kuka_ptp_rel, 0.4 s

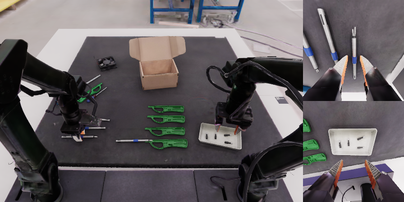R joints 10 76 45 -60 0 19, 196 -264 97, -1 0 -100, -24 -97 0, 55. L joints -4 94 41 -37 0 87, 236 266 17, -1 0 -100, -100 4 1, 30. Camera -220 -7 623, 73 0 -69, 0 -100 -1

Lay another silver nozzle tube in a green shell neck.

R: GRIP(55.6)
L: PTP_REL {A1 -0.15, A2 0.24, A3 0.00, A4 0.15, A5 -0.31, A6 -0.01}
L: GRIP(26.1)
